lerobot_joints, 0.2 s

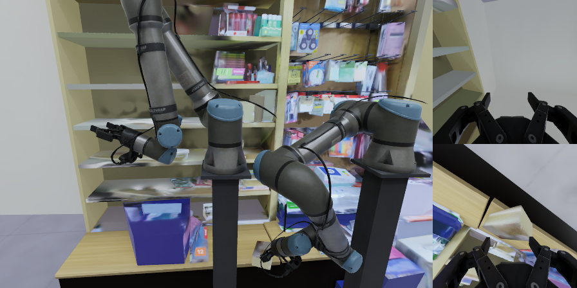R joints 26 -202 -103 25 45 -101, 193 57 92, 68 19 -71, -54 79 -30, 88. L joints 12 -124 -154 -59 -67 -7, 137 779 740, 19 93 33, -98 19 3, 87. Camera -716 333 887, 97 -2 -25, -2 -100 0
{"right_j1.pos": 25.7, "right_j2.pos": -202.4, "right_j3.pos": -102.9, "right_j4.pos": 25.4, "right_j5.pos": 44.6, "right_j6.pos": -101.4, "right_grip.pos": 100, "left_j1.pos": 12.4, "left_j2.pos": -124.0, "left_j3.pos": -154.1, "left_j4.pos": -59.4, "left_j5.pos": -66.8, "left_j6.pos": -7.0, "left_grip.pos": 99}

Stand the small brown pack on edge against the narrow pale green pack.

{"right_j1.pos": 29.7, "right_j2.pos": -202.0, "right_j3.pos": -101.1, "right_j4.pos": 13.7, "right_j5.pos": 42.0, "right_j6.pos": -98.8, "right_grip.pos": 100, "left_j1.pos": 12.4, "left_j2.pos": -124.0, "left_j3.pos": -154.1, "left_j4.pos": -59.4, "left_j5.pos": -66.8, "left_j6.pos": -7.0, "left_grip.pos": 100}
